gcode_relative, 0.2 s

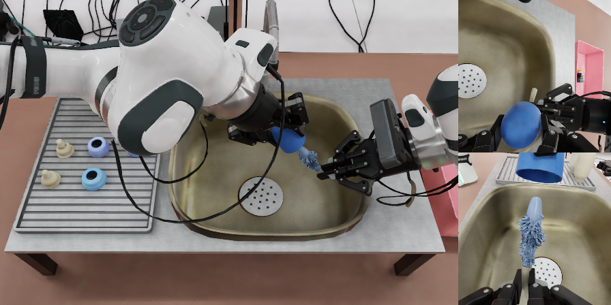R 396 -176 222, 7 79 -61, 99 0 11, 12. L 404 -89 333, 20 -55 -81, 3 -83 56, 48. Camera -1 7 873, 56 1 -83, 2 -100 0

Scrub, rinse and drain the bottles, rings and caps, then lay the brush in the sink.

T1 G91 G1 X-3.6 Y-11.2 Z27.5 A-3.2 B0.6 C5.9 S0.0
T2 G91 G1 X10.2 Y2.7 Z-1.8 A3.0 B-6.3 C-3.5 S8.3
